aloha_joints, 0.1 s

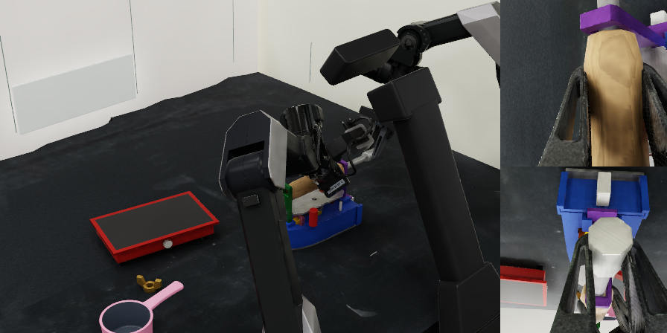R joints 16 85 -85 55 14 108, 315 -217 129, 9 38 -92, -99 8 -6, 20. L joints -57 106 -77 -9 6 68, 321 -98 124, 35 -74 -57, -82 5 -57, 30. Camera -491 881 843, 64 -60 -49, -68 -73 0
[-0.993, 1.849, -1.340, -0.158, 0.105, 1.192, 0.32, 0.272, 1.475, -1.479, 0.962, 0.239, 1.881, 0.21]

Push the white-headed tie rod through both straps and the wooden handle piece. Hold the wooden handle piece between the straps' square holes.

[-0.993, 1.849, -1.340, -0.158, 0.105, 1.192, 0.29, 0.290, 1.489, -1.494, 0.969, 0.242, 1.898, 0.16]
